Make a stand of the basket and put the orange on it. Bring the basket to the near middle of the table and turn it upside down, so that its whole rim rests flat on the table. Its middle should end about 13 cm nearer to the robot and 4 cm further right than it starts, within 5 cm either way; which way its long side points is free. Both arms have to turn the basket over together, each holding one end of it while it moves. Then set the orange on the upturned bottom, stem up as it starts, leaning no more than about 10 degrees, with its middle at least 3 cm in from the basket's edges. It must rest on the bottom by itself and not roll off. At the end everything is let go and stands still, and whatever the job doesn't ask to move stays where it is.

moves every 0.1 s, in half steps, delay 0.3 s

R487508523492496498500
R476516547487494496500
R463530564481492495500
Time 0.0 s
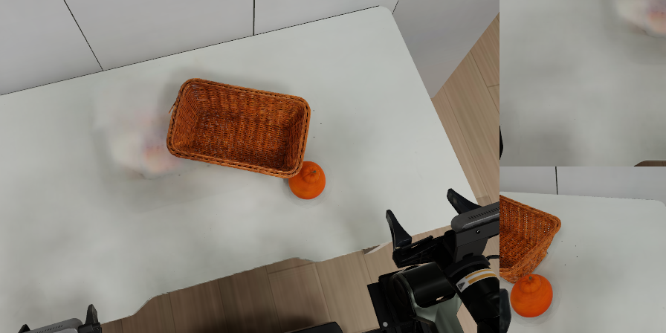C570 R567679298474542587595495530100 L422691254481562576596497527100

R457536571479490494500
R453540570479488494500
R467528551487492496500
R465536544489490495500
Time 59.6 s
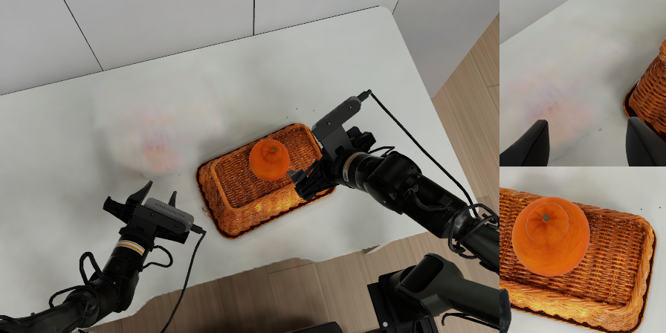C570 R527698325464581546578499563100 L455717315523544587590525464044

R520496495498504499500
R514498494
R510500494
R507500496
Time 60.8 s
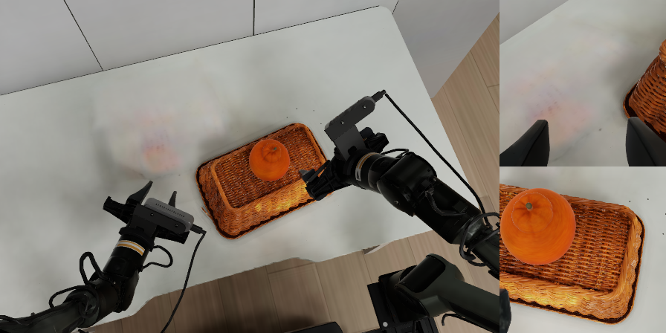C570 R532696324465582546580500560100 L455717315523544587590525464044

hold
hold
hold
hold
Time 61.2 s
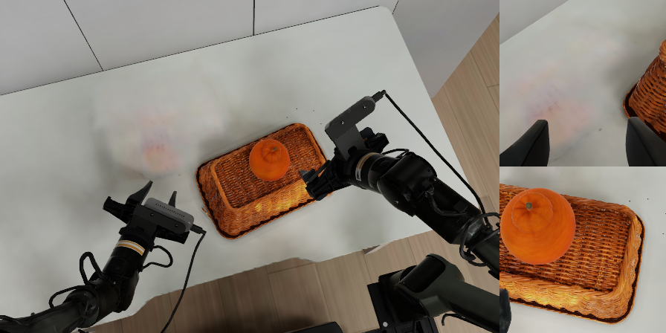C570 R532696324465582546580500560100 L455717315523544587590525464044

hold
hold
hold
hold
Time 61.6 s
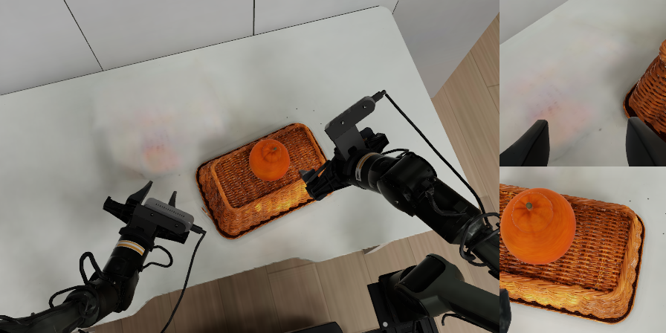C570 R532696324465582546580500560100 L455717315523544587590525464044

hold
hold
hold
hold
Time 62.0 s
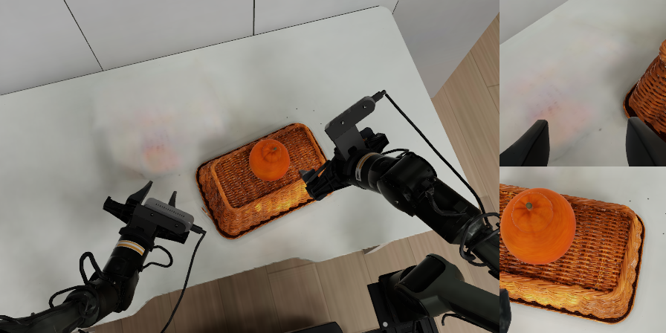C570 R532696324465582546580500560100 L455717315523544587590525464044

done
